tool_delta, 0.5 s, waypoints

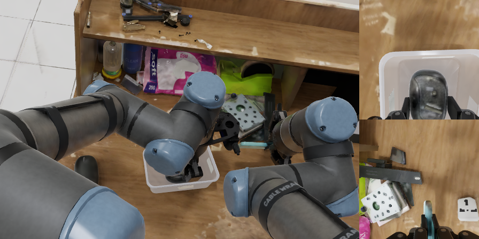R 319 828 525, -1 92 39, 8 39 -92, 9. L 130 915 502, 1 100 3, 25 2 -97, 52. Camera 952, 11 82 57, 99 -13 0

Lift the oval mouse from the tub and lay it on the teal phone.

R500500500500500500491 L501499506500500500456
